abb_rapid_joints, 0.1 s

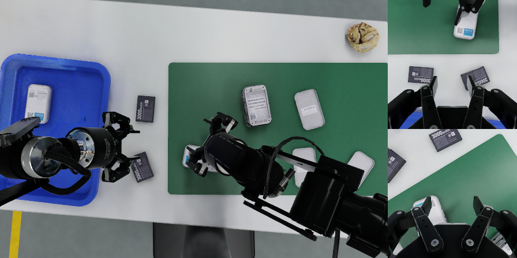R joints 44 0 6 67 -121 36 -10, 299 25 67, 23 39 -89, 87 -50 1, 77. L joints -68 33 25 -90 -49 19 18, 271 172 108, 1 -34 -94, -100 -3 0, 56. Camera 307 31 695, 1 1 -100, 4 -100 -1
T_ROB_R: MoveAbsJ [43.9,-0.1,6.2,67.2,-121.3,35.8,-10.3], vmax, fine, tool0;
T_ROB_R: g_MoveTo 76.7;
T_ROB_L: MoveAbsJ [-68.3,33.3,25.0,-89.7,-48.6,19.3,17.6], vmax, fine, tool0;
T_ROB_L: g_MoveTo 56.3;

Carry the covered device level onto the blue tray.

T_ROB_R: MoveAbsJ [35.7,-3.2,25.3,67.3,-112.5,36.8,-28.0], vmax, fine, tool0;
T_ROB_R: g_MoveTo 77.3;
T_ROB_L: g_MoveTo 55.7;
